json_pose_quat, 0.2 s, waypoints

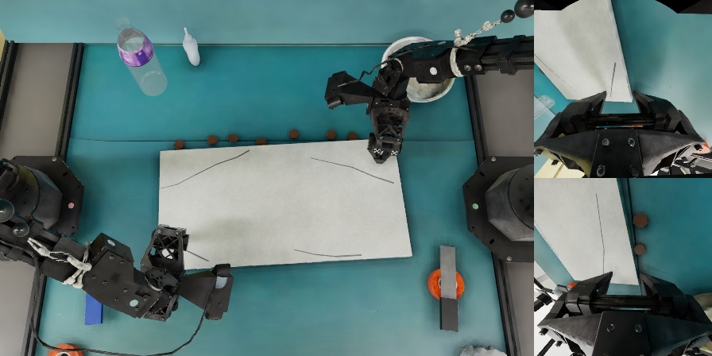R 131 -216 27, -33 -2 -94, 93 -18 -32, 60. L -96 184 27, 32 3 -95, -93 18 -31, 61. Camera -172 3 792, 29 1 -96, 0 -100 -1
{"right": {"position": [0.131, -0.216, 0.027], "rotation": [0.100, -0.758, -0.631, 0.133], "gripper": 0.060}, "left": {"position": [-0.096, 0.184, 0.027], "rotation": [0.133, -0.633, 0.757, -0.093], "gripper": 0.061}}

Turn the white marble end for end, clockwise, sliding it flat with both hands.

{"right": {"position": [0.133, -0.215, 0.029], "rotation": [0.101, -0.759, -0.629, 0.132], "gripper": 0.061}, "left": {"position": [-0.096, 0.183, 0.029], "rotation": [0.131, -0.635, 0.755, -0.095]}}
